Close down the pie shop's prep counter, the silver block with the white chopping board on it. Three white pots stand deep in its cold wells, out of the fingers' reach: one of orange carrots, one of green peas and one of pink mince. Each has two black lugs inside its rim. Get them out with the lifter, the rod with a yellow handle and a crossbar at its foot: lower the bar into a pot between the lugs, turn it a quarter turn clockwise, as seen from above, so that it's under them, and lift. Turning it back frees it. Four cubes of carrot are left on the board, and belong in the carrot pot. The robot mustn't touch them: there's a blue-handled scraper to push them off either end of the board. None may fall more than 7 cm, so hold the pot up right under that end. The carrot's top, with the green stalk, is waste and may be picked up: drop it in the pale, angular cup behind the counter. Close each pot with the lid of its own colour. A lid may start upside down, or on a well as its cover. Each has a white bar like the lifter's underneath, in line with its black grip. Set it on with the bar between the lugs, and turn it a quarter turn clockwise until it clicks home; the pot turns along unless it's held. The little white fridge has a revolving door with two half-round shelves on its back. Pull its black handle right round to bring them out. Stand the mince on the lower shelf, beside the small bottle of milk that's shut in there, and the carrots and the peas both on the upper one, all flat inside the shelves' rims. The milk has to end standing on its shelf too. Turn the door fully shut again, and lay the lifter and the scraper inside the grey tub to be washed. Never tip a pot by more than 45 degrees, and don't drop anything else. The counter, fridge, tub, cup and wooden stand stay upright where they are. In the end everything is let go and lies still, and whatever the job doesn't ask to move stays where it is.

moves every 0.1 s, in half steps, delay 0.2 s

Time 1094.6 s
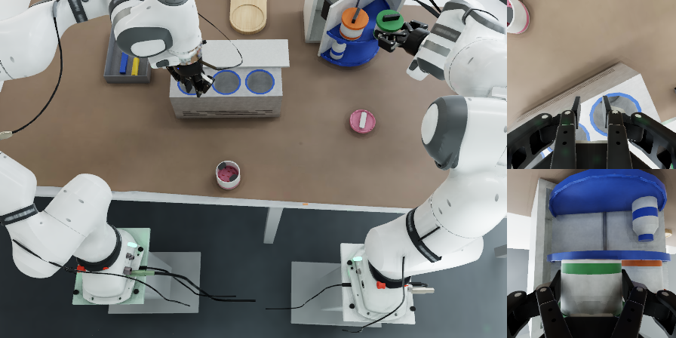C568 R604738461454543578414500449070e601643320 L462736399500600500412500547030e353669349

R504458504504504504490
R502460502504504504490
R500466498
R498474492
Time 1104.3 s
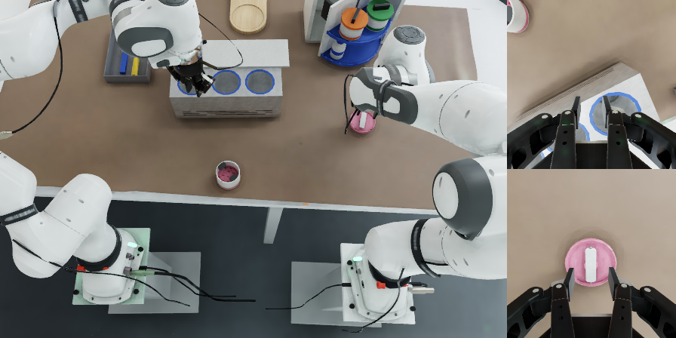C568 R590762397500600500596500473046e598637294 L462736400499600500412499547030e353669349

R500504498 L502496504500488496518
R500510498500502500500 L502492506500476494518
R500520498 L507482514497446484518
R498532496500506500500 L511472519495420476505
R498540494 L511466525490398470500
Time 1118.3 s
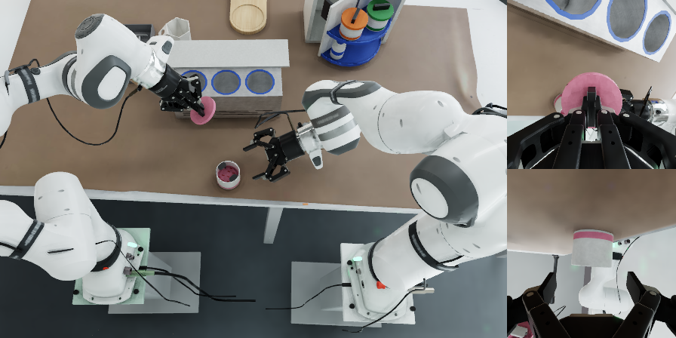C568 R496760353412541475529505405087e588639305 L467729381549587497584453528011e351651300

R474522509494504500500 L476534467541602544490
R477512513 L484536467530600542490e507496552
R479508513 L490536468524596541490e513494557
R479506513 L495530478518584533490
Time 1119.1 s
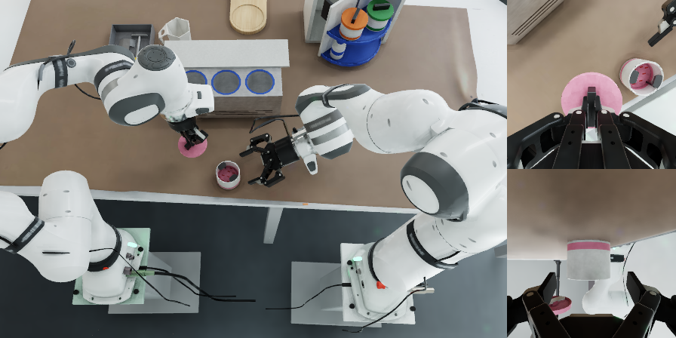C568 R494764352412541475527500404087e585640308 L461745364505600496578494438011e356649308

L499486524508518504490e493506520
L499482526508512500490e487508519
R502494498 L501482526506510498490
R502494498 L501482524506508498490
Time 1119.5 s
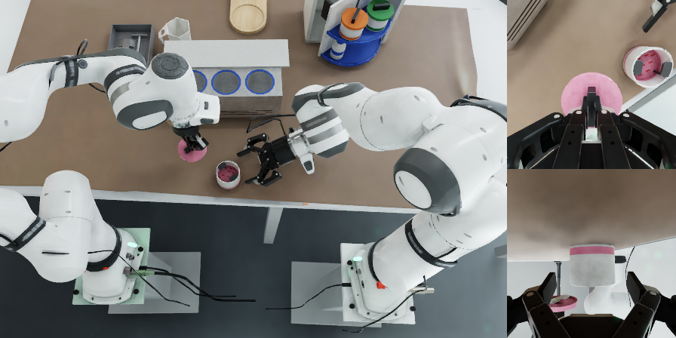C568 R492766352412541475527499404087e583641310 L460747363499600497571499430011e359648310

R502494498 L499480524506508498490
R502494498 L501482518504508498490
R502494498 L501486510502506496490
R502494498 L500492502
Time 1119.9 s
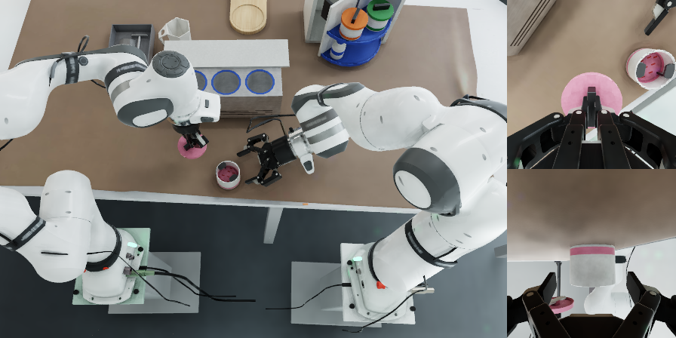C568 R492766353412541475527499404087e583641310 L460746365498600499570500429011e359648311

R502494498 L498496496
R502494498 L498498494
R504496500 L498500494
R504496500 L498502494
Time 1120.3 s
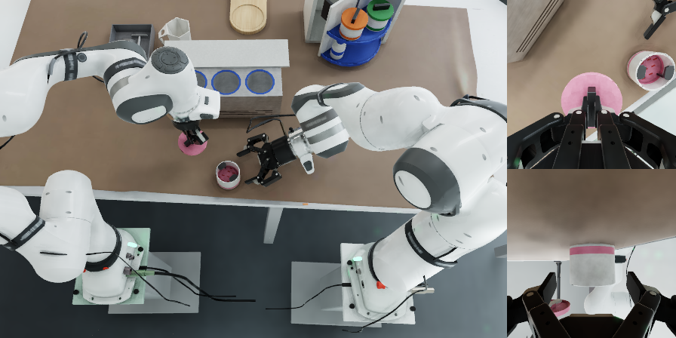C568 R492766352412541475527499404087e583641310 L461745367499600500568500427011e358648312

R504496500 L498504494
R504496500 L498506496
R504496500 L500504498
R504498498
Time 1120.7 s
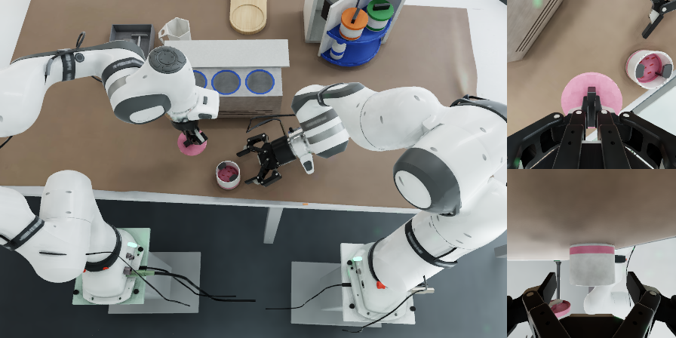C568 R492765352412541475527499404087e583641310 L460744366500600499568500427011e357649312

R504500498
R504500498
hold
hold
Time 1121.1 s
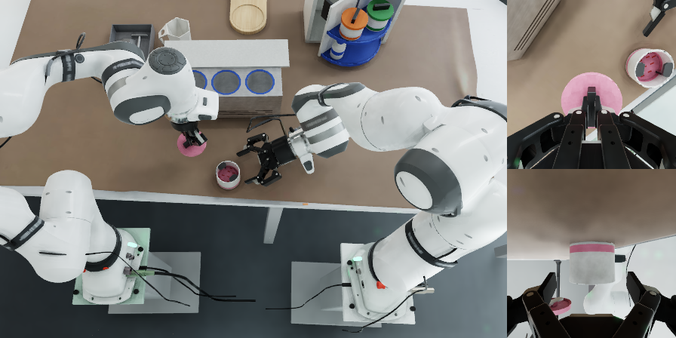C568 R492765352412541475527499404087e584641309 L460745366500600499568500426011e357649312

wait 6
R496504500 L514502501500498502490
R492506498 L528502502498498504490
R484512495 L556506493494498508490
R475518491 L581510485493498512490
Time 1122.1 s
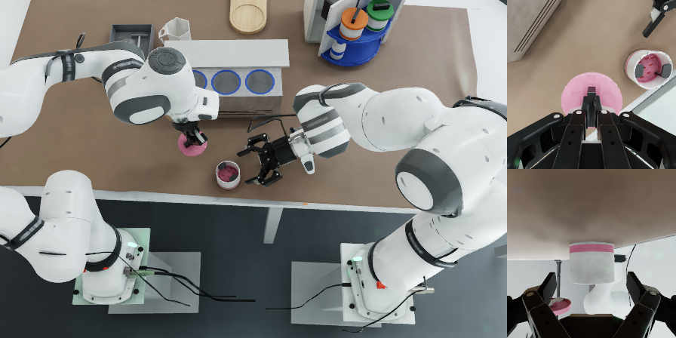C568 R492765352412541475527499404087e584641309 L461744366500600499568499426011e357649312

R469524488 L593512485491498515490
R465530486 L595520473489496517490
R463536486 L590524463489496519490
R465540490 L582526455489496517490
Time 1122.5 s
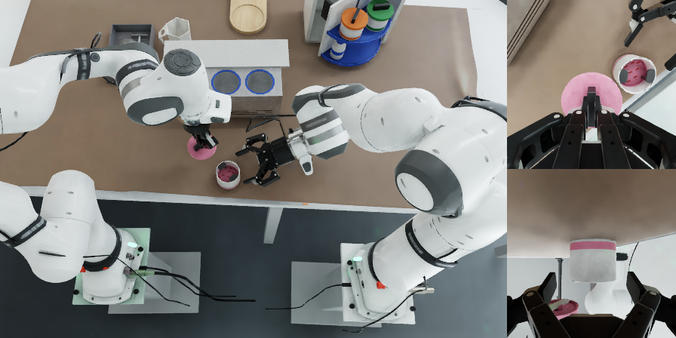C568 R490764352411539476526500403087e583641309 L469745363499600497566498425011e365646315

R466540494500496494500 L570522460491494515490e609478510
R466540498500496494500 L554524463493494512490
R464538502502496494500 L540524468493494510490
R464538502502498494500 L530522470492494508490
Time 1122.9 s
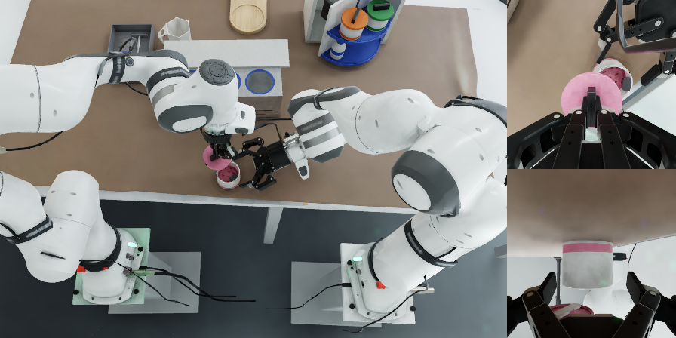C568 R488766349411538476526500403087e582642310 L479748356492599493566500425011e378642318

R466536502502498494500 L525520475492494506490
R468536500500498494500 L523518479494494504490
R470534502500498494500 L521520485494494504490
R472534502500498494500 L519522487494494504490
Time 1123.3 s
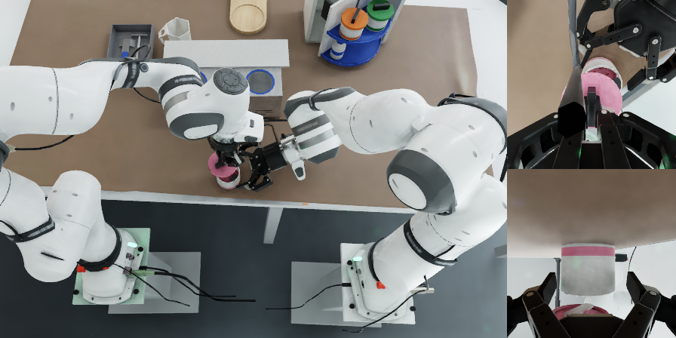C568 R485767349411538476526500404087e580642311 L482751352489599492566501425011e384641318

R474534501502498494500 L517522489496494502490
R476532503502496494500 L516518491496494502490
R478532503502496494500 L513514489496494502490
R480530503500498494500 L511512489494494502490
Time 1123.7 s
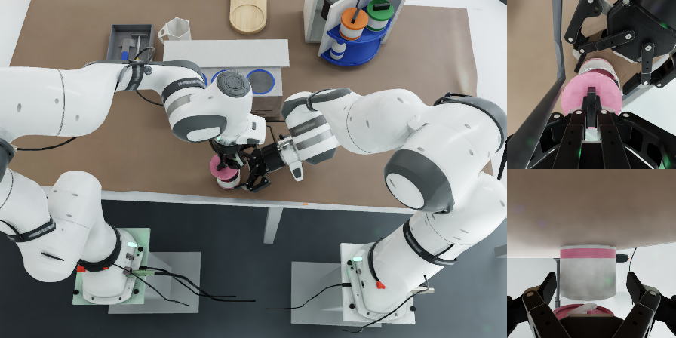C568 R484767349411538476526500403087e579643311 L483752351489599491566501425011e386641318

R482530503500498494500 L511512489494494502490
R482530503500498494500 L511512489494496502490
R482526501 L512510493
R486520503 L510506497
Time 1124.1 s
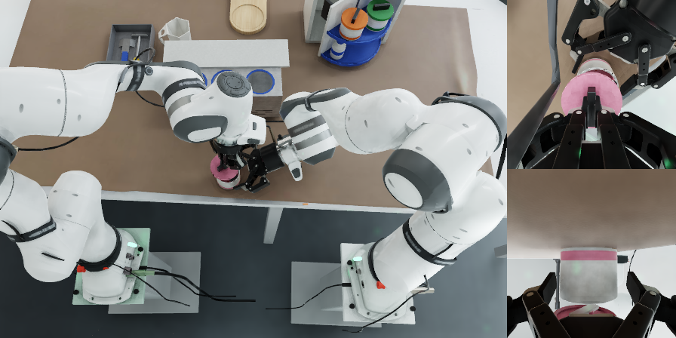C568 R483768349411539476526500404087e578643312 L483753351489599490567500426011e387641318

R492512502 L508502502
R498502502500500500460 L506496504
R502496502500500500460 L502496504
R504492500502500500460 L498496502
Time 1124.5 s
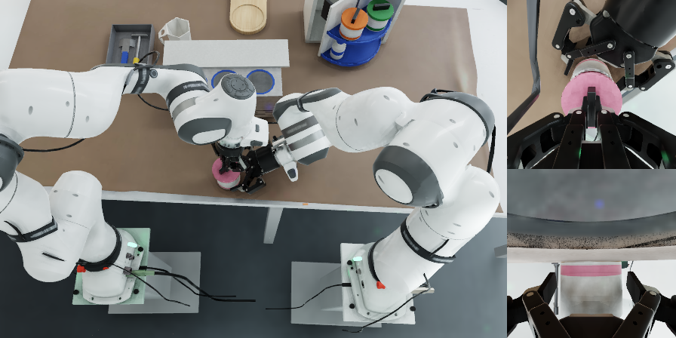C568 R481772349412541475528499404087e575645315 L484755350488599489568500427011e389641317

R504492500502500500460 L496496500
R504492500500500500460 L496498498
R504492500500500500460 L496498496
R504492500 L496498496
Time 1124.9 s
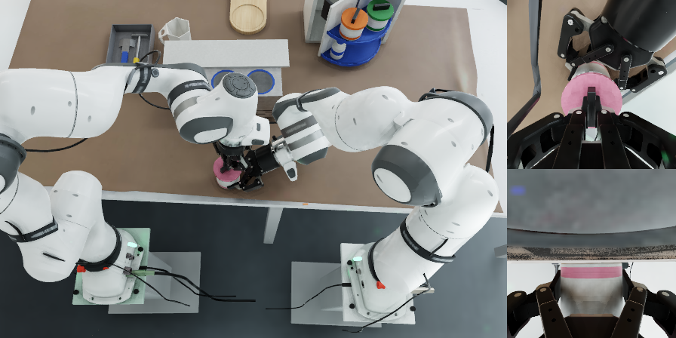C568 R481772349412541475527499404070e575645315 L485755351488599489568500427011e390641317

R504492500 L496498496
R504492500 L496498496
R504492498 L496498498
R504496498 L498498498
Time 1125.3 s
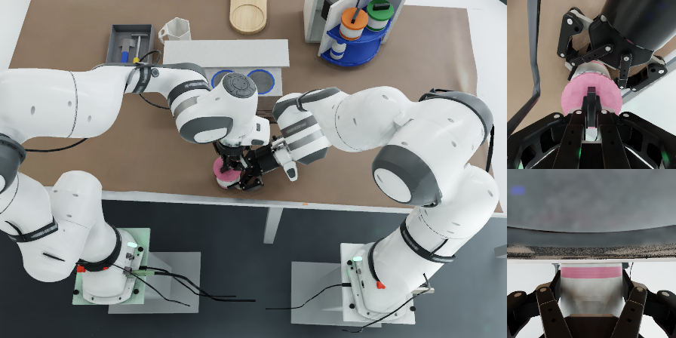C568 R481772349412541475527499404070e575645315 L485755351488599489568500426011e390641317

R504500496
R506504496
R506506496
R506506496
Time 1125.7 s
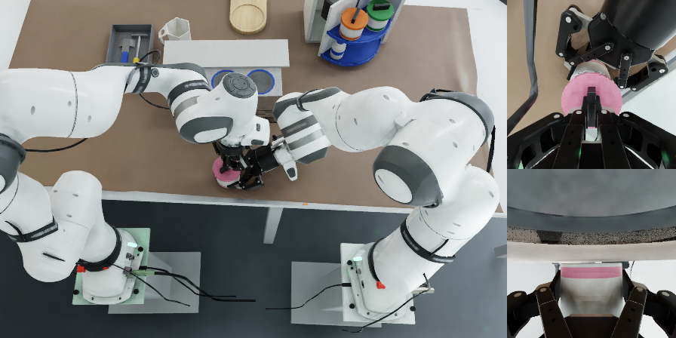C568 R481772350412541475527500404070e575645315 L485755350488599489568500426011e390641317

R506506496
R506506496
R504506496
R504506498
R502504498
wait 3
